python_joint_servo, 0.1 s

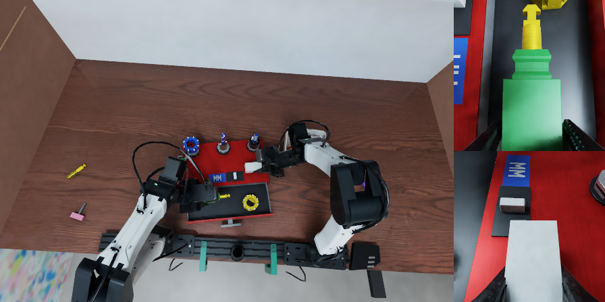R joints 13 107 57 -34 -57 -87, 280 -44 80, -12 82 -56, 98 17 5, 30. L joints -14 58 28 -45 32 64, 155 127 85, 10 -55 -83, -98 -18 0, 30. Camera -15 52 931, 38 1 -92, 7 -100 1
right.servo_j([0.220, 1.866, 0.991, -0.602, -0.988, -1.524])
right.gripper.move(0.030)
left.servo_j([-0.249, 1.011, 0.486, -0.786, 0.558, 1.109])
left.gripper.move(0.030)

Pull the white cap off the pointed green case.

right.servo_j([0.222, 1.889, 0.968, -0.600, -0.988, -1.520])
right.gripper.move(0.042)
left.gripper.move(0.000)
